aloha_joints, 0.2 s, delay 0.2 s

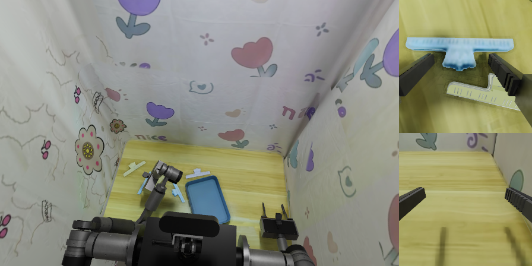R joints 47 -70 -77 -124 25 17 -1, 306 -394 73, 91 2 -41, 2 -100 -1, 92. L joints -101 -120 123 -98 50 124 -87, 381 282 32, 11 39 -91, 96 -26 1, 64. Camera -91 -27 1310, 54 4 -84, 10 -99 2
[-1.759, -2.097, 2.153, -1.703, 0.876, 2.168, -1.522, 0.70, 0.826, -1.226, -1.343, -2.163, 0.436, 0.305, -0.019, 1.00]

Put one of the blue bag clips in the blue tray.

[-1.745, -2.075, 2.165, -1.693, 0.846, 2.154, -1.555, 0.18, 0.826, -1.226, -1.343, -2.163, 0.436, 0.305, -0.019, 1.00]
